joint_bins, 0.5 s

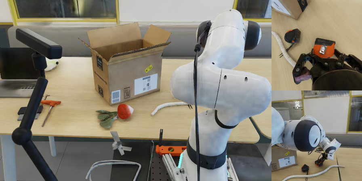R joints -17 66 -4 -65 42 119 77, 719 -137 17, 11 53 -84, 87 -46 -18, 88. Camera -547 189 728, 86 5 -51, 5 -100 0

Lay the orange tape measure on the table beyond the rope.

123 109 124 117 125 117 127 255
